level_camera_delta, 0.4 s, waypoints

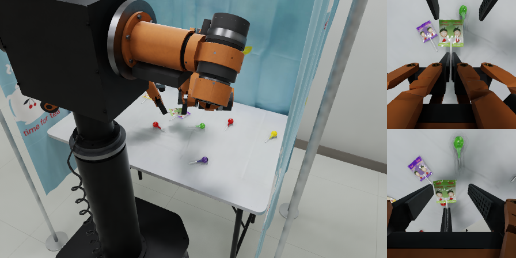R -40 793 1130, -12 99 -3, 24 0 -97, 66. L -118 799 1122, 34 93 11, 27 1 -96, 3. Camera 902, 1 63 78, 100 -1 0

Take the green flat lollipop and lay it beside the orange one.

R501498501500500500502 L469521607501445498497
